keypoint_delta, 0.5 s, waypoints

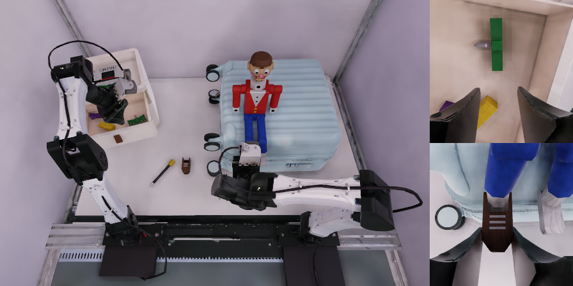R 69 784 387, 3 39 92, 100 -2 -3, 31. L -368 736 568, 44 87 22, 44 1 -90, 41. Camera 971, -3 85 52, 100 4 0

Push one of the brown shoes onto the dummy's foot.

R500502510528499499467500501 L500500500498500504502500496
